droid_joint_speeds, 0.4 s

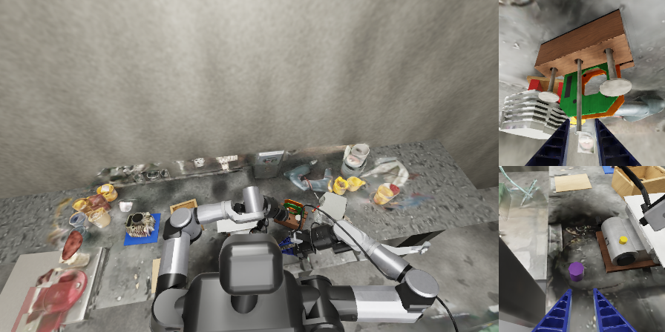R joints 16 -94 -12 -129 38 -53 8, 235 -154 155, 0 85 -53, 100 0 1, 24. L joints -93 25 -60 -90 -112 -64 56, 409 -200 165, 28 -52 -81, 82 57 -9, 29. Camera -106 -21 1155, 62 -2 -78, -5 -100 -1

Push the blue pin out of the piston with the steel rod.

[0.00, 0.00, 0.00, 0.00, 0.00, 0.00, 0.00, 0.75, 0.02, -0.08, -0.04, 0.10, -0.05, 0.06, 0.03, 0.81]
